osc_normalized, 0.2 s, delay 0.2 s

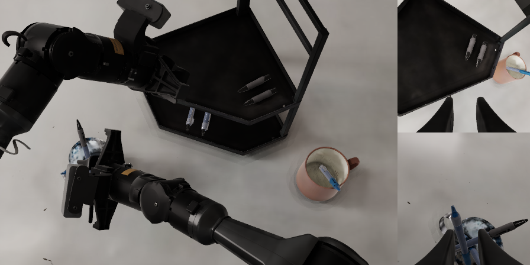R 252 198 135, 31 73 -61, 90 -3 43, 23. L 368 47 306, 34 -57 -75, -55 -76 33, 23. Camera 3 -32 980, 38 5 -92, 12 -99 0

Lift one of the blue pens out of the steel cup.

[-0.001, 0.010, 0.013, -0.062, -0.011, 0.169, 0.54, -0.013, 0.012, 0.009, -0.008, -0.001, 0.010, 0.54]
